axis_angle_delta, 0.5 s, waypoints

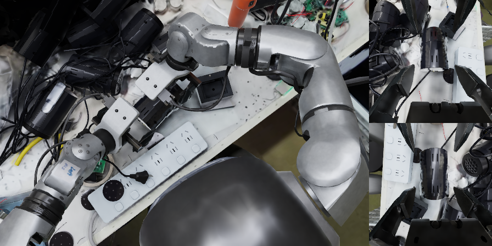R 277 -51 84, -10 37 -92, 97 25 0, 76. L 258 33 71, 19 -70 -69, -96 -27 0, 80. Camera 101 14 761, 14 -9 -99, -53 -85 0

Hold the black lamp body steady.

right position: -0.3 0.7 -1.7; rotation: -0.12 -0.15 0.98 0.6; gripper: 7.7
left position: -0.3 -0.3 -2.3; rotation: 0.63 0.77 0.13 0.6
